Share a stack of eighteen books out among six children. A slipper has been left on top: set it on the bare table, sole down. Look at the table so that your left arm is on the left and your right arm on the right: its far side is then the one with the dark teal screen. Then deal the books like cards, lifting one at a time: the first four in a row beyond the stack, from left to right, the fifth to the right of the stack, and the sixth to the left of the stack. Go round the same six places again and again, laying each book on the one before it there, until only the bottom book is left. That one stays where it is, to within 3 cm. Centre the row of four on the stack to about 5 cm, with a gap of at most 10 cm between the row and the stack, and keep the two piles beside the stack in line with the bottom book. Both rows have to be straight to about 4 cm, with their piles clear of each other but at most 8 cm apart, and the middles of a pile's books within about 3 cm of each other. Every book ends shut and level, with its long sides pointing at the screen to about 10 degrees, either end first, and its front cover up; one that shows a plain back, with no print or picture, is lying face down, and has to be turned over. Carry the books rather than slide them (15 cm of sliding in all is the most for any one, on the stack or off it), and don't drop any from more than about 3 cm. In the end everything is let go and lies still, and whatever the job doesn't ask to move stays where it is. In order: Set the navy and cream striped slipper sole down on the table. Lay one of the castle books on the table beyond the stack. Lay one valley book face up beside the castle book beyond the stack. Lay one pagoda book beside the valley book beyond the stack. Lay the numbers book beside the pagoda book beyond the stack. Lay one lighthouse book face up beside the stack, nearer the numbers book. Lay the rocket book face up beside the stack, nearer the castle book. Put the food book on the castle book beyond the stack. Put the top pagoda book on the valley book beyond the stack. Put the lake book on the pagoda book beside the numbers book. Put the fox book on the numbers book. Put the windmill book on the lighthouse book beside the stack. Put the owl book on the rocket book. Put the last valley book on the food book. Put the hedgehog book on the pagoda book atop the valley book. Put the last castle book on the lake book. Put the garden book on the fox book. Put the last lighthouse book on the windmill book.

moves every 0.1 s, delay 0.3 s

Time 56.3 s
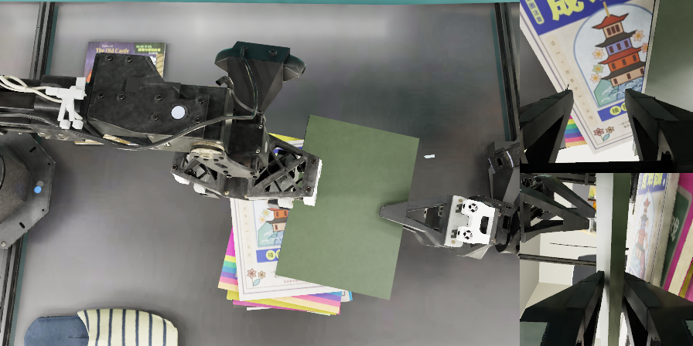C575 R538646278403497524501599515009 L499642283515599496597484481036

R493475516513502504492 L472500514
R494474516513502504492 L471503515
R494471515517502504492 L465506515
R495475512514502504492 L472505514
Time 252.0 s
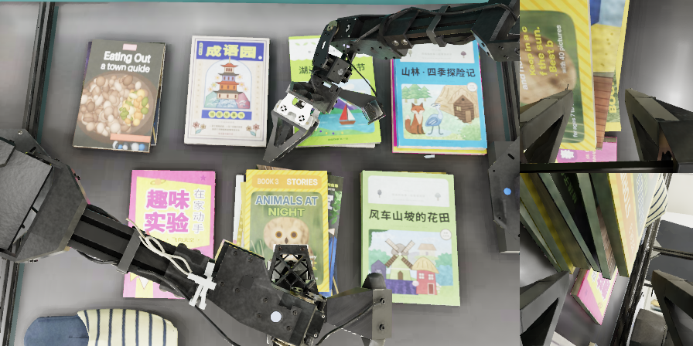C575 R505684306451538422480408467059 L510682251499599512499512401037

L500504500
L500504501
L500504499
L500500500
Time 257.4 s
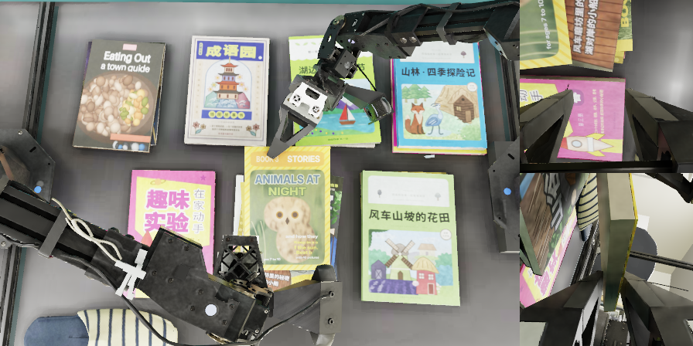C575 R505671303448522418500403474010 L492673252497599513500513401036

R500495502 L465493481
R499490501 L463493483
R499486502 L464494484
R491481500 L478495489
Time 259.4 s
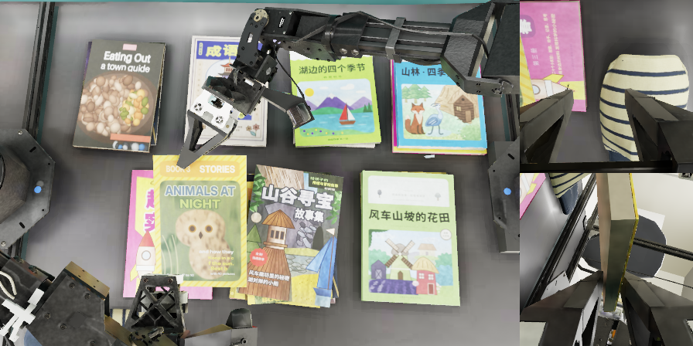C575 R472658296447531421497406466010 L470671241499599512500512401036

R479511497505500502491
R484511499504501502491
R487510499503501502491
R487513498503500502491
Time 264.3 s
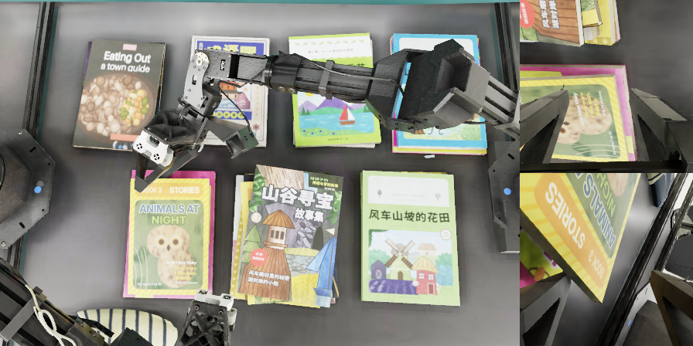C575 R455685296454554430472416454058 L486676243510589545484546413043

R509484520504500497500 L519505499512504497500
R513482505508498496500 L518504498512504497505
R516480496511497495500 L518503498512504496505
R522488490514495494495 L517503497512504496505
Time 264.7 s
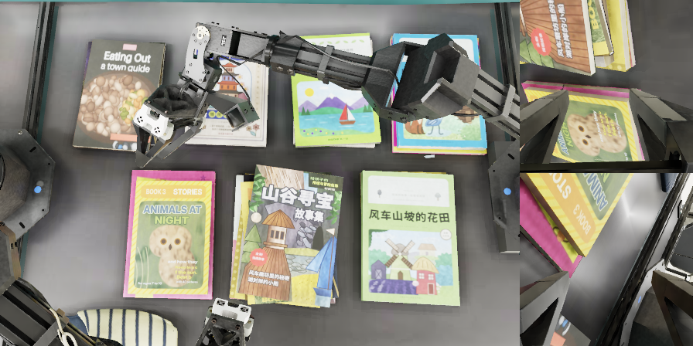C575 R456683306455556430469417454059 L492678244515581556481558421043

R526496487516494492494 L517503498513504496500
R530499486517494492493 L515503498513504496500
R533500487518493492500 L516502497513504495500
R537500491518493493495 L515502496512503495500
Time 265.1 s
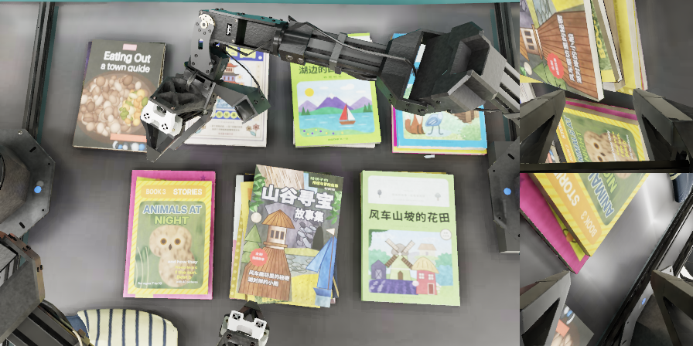C575 R462678306461566436466425443057 L497680243521572566480569431049

R540501492518492493500 L514502496512503495500
R542500495518492494495 L513502497512503495500
R543501495518491494500 L513501497511502495500
R529502497512493496500 L508500497508502496500
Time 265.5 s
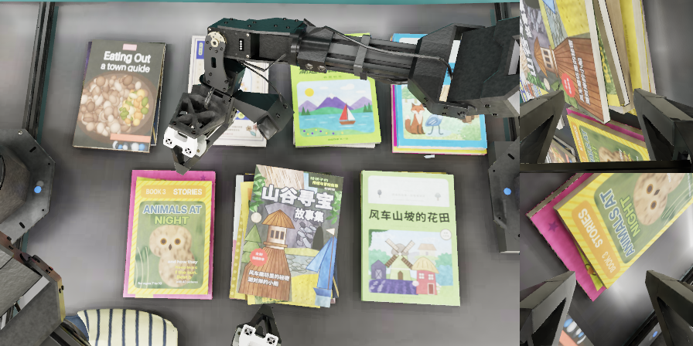C575 R474678302472581448464441428050 L502681243527561575480579443049

R530503498512492495500 L507501499507501496505
R536503499514492495500 L508502499507501496505
R531503498512493496500 L507501499506501496500
R532502499512492496494 L507501500506501496500
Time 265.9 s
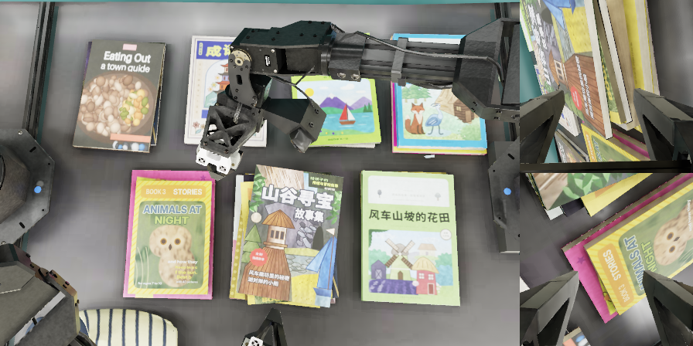C575 R486677301481590460467456416046 L505683242531551580482586452050

R538504501513491495494 L507502500506501496500
R533503502512491496500 L506502500505501497500
R531506501511491496500 L506502502504501497500
R529508502510492496500 L506503504503500497500
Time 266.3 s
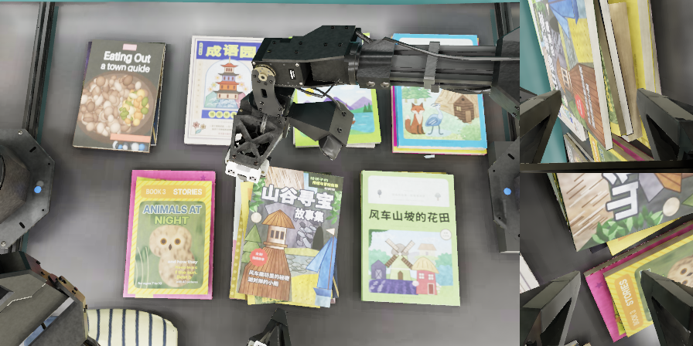C575 R497676300488595471472469409042 L507684242533544583484590459053

R526508502509493496500 L506504503502500498500
R522507503508494497500 L505503503502500498500
R514507501506495498500 L505501503
R510510501505495498500 L505501504501500497500
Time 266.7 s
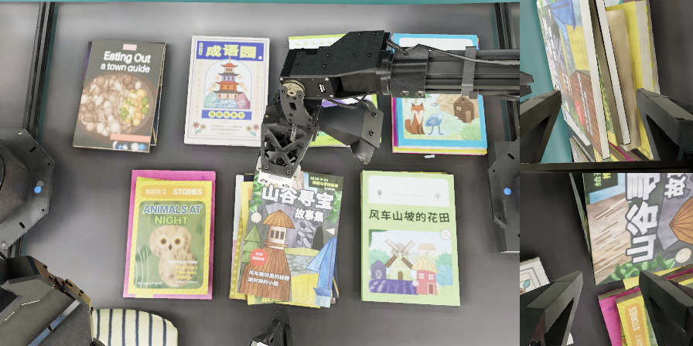C575 R507676301493598481478480405040 L508686243535541584484591462053

R508513501504496498500 L505502505
R508515501503496498500 L504503507
R508514501503496498500 L504504508
R508514501504496497500 L504505509
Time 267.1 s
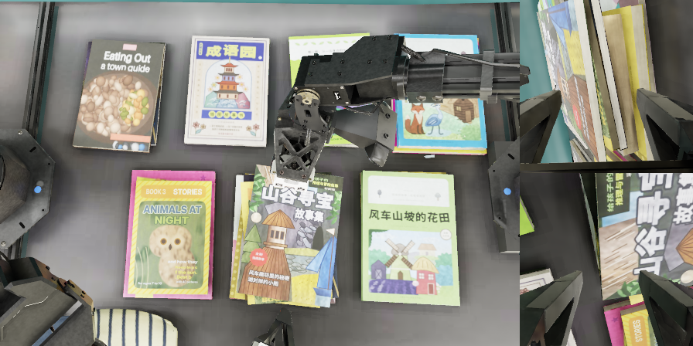C575 R511677301494599485480484403040 L509686243536540584485592463053

R508514501504496497500 L504504509503499498500
R507513500503496498500 L503504508503499498500
R506511501502497498500 L503502507
R505509502502498498500 L502502505
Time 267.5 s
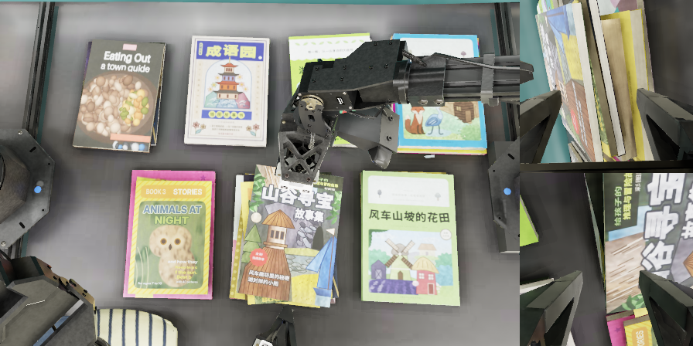C575 R513679301495599487482486403040 L510687243537540584485592463053

R504507502502498498500 L502501505
R504507501502497498500 L502501505
R504506502502497498500 L502501505
R504506502502498498500 L502501505
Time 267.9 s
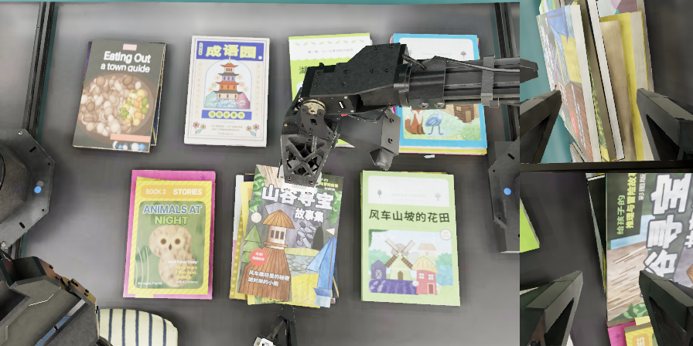C575 R514681301496599487482487402040 L510688244537538585486592464053

R502506500502498498500 L501500503
R502506500
R501504499
R501504500
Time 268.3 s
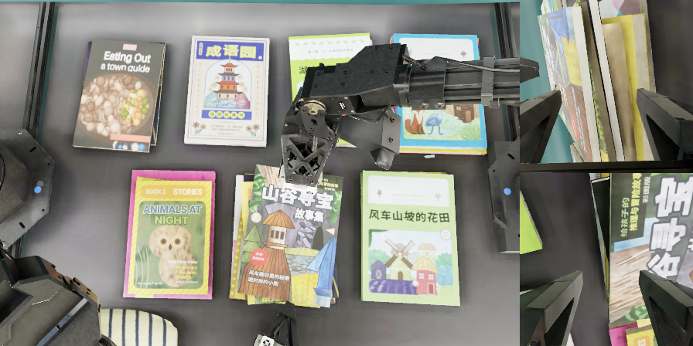C575 R514681301496599489483488402040 L511688245537537585487593465053

R501504500
R500502500
hold
hold
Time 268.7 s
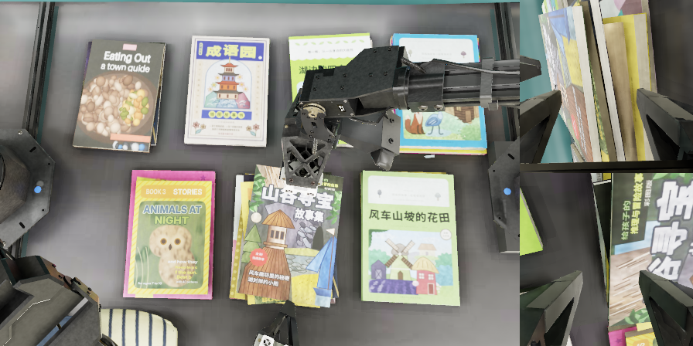C575 R515682301497599489484489402040 L511688245537537585487593465053

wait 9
R499503500
R499506500
R500506499
R501505500
R502506500
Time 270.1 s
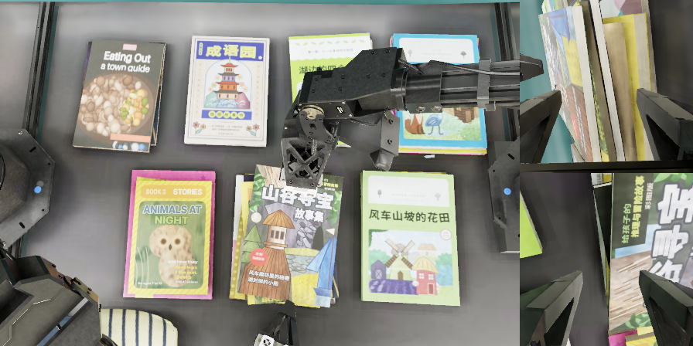C575 R515683301498599489485489402040 L511688245537537585487593465053

R502507499
R503508499
R503507499
R503508499
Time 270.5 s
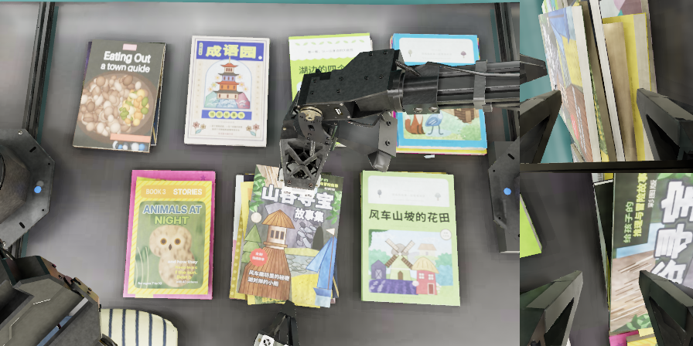C575 R514684301497599490484489402040 L511688245536537585487593465053

R503507499
R503507499
R502507499
R500500500
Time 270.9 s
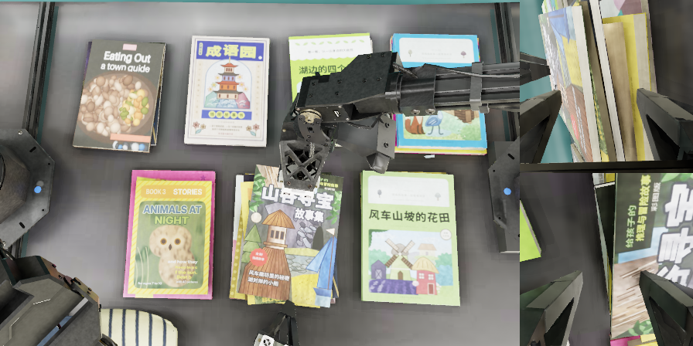C575 R514685301497599490484490402040 L511688245536537585487593465053

R500500500500500500500
hold
hold
R499501494
R498500487
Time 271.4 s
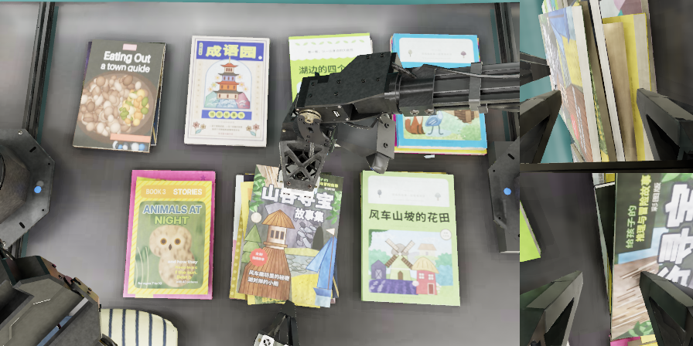C575 R514686301497599490484489402040 L511688245537537585487593465053

R497500481
R497500476
R497500475
R497500477
R497500476
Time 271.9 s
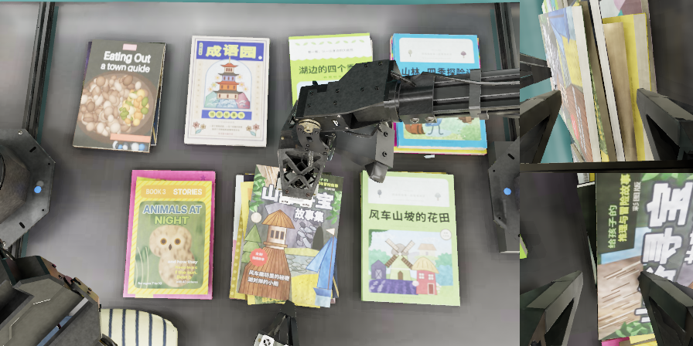C575 R513685297497599490484490402040 L511688245537537585487593465053

R497500482
R497500485
R497500487
R497500486
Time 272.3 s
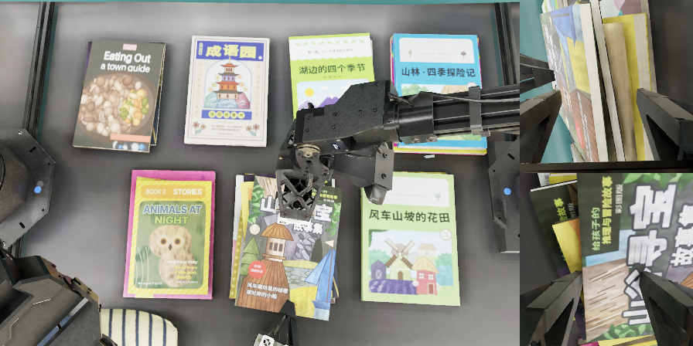C575 R513685290497600490484490402040 L511688245537537585487593465053

R497500486
R498500487
R497500488
R497501487
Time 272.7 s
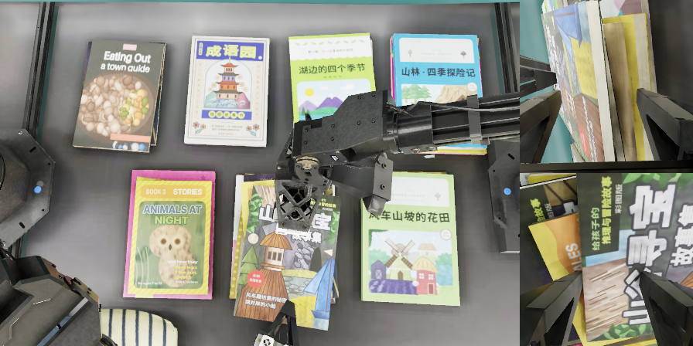C575 R512685287497600491484490402040 L511688245537537585487593465053

R498500489
R499501492
R499500493
R499501495
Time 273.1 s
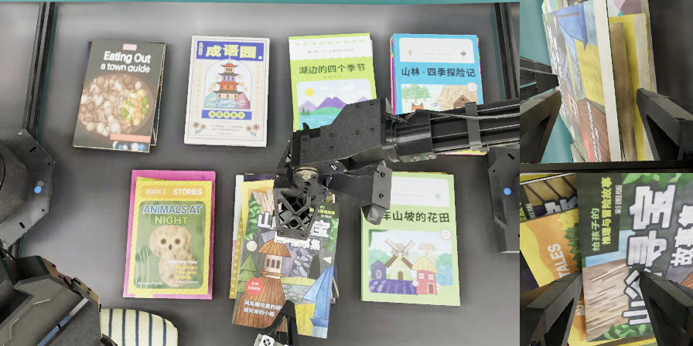C575 R511685284497600491484490402040 L511688245537537585487593465053

R499500495
R500501495
R499500495
R500500496
R500501498
hold
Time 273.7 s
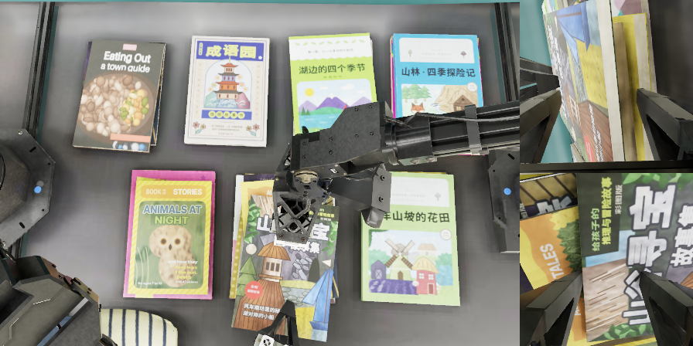C575 R511685283497599490484490402040 L511688245537537585487593465053

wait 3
L499497499503500499494
L499493498505500497494
L499491497508500495488
L499491495508500494490
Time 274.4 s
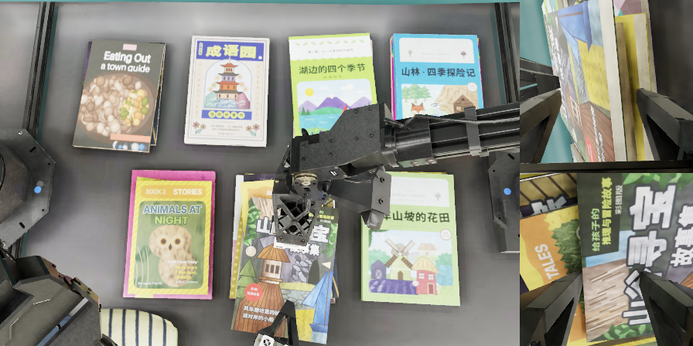C575 R511686283497599490484490402040 L511688245536537586487593466053

R505487506 L499491496508500494486
R508473511 L500492496507500495491
R509465513 L500493496506500496495
R517465518 L501491497506499495491
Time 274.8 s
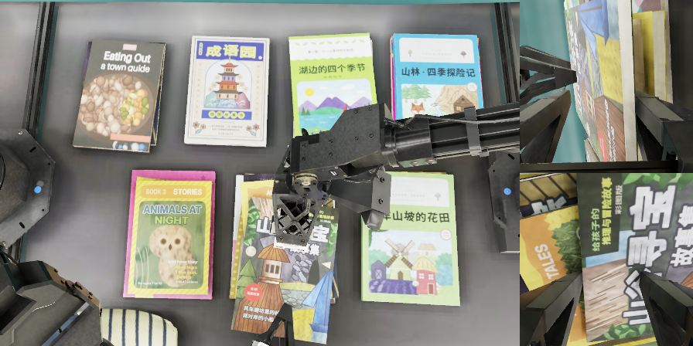C575 R511685283497599490484490402040 L510685245538527589492596474038

R525468521 L501491497507500495491
R525477520 L501492497505500496495
R518486516 L501494498503501497476
R513493512 L501494498501501499477
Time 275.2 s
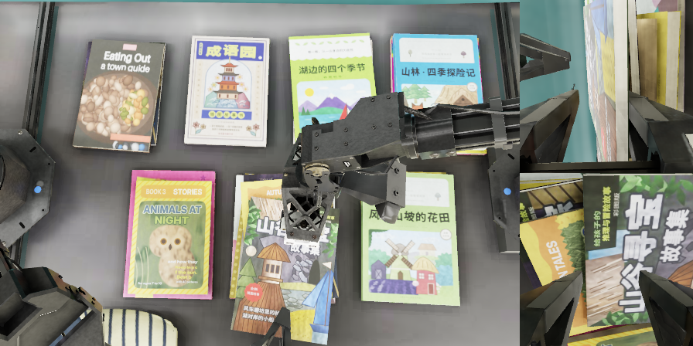C575 R516677284498599490486489402040 L510683245538518591497598482026

R512494511 L500496498501500499490
R511495511 L500495498500501499493
R511495512 L501494498500500499493
R510495511 L500494499501500500493
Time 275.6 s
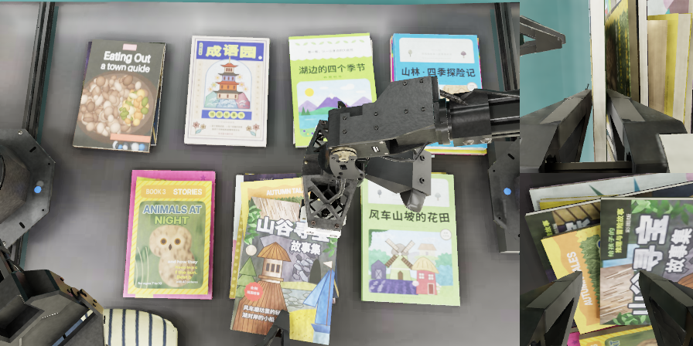C575 R521673286498599489486489402040 L510682244538514591499599485009

R510496511 L500486499
R510496511 L500481499
R511497510 L499476502
R511496511 L498471505
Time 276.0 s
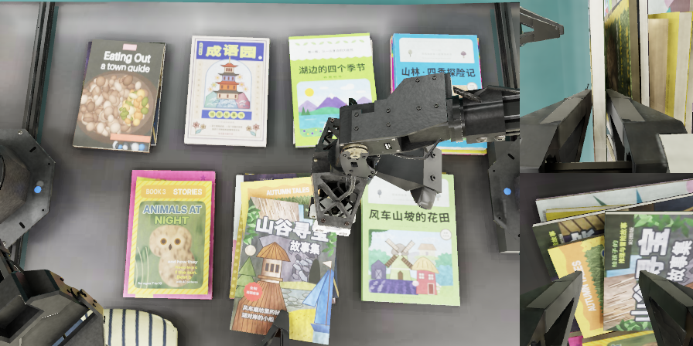C575 R524673286498599489486489402040 L510681244538514591499599485009

R511496511 L494471510499501497493
R510496511 L491474514498501497493
R511497509 L489477518498500497493
R511498510 L487481522
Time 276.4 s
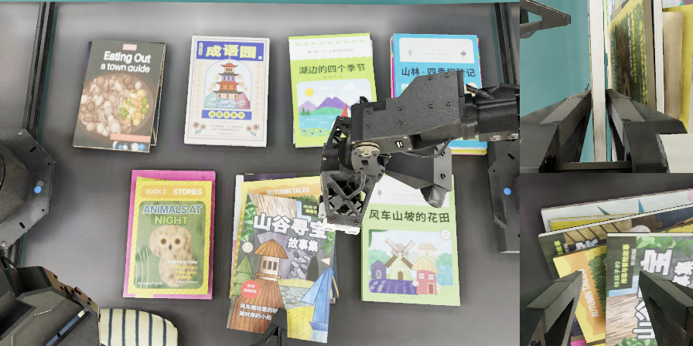C575 R527672287498599490486489402040 L508678245538514592498599486009

R510497510 L486482526498499499493
R511497510 L485483530497499499493
R511498510 L483484532497499499493
R511498509 L482486532
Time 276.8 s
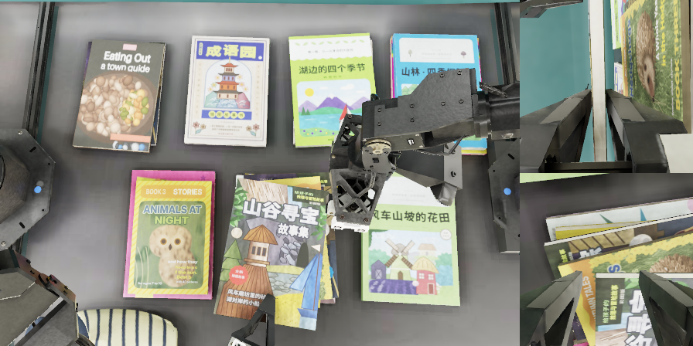C575 R530672287497599490486489402040 L504673251539514591499599486009

R512499510 L480488533498498499493
R511499510 L479489535
R511499509 L477491537
R511499509 L476492537498498499493
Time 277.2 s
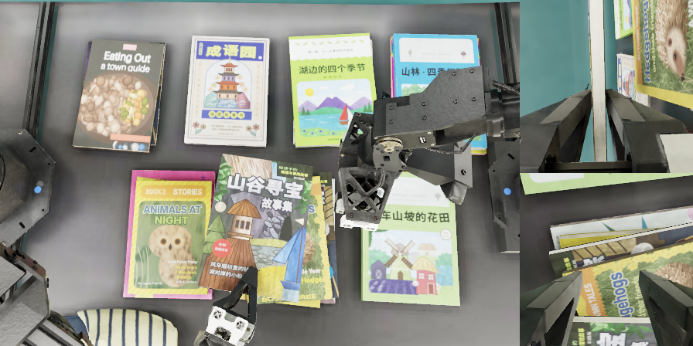C575 R532671288497599490486489402040 L498670260539516591499599483009

R511499509 L475494537498498499493
R511499509 L474496537
R509500509 L482497527
R508500509 L481498527498498500493
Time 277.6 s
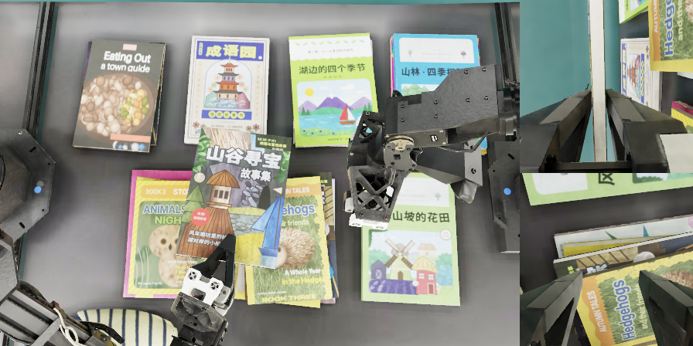C575 R535671288497599490486489402040 L490669272538517591500598481009

R509500509 L477499531
R508500508 L480499527
R508500508 L479500528499498501493
R509500508 L476502531
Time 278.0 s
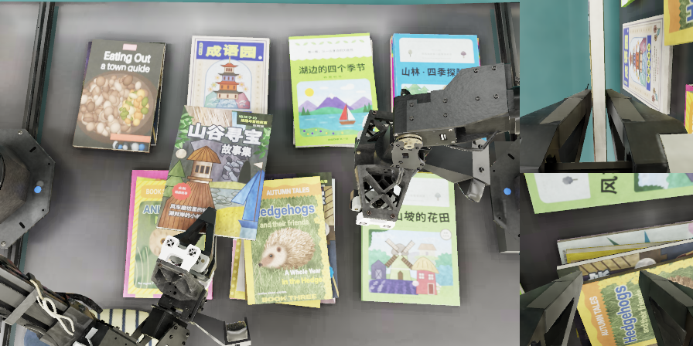C575 R538671288497599490486489402040 L483668281537519591501598479009

R508500509 L478502528499498500493
R508501509 L476502529
R510501508 L474503531499498501493
R509500509 L475503529
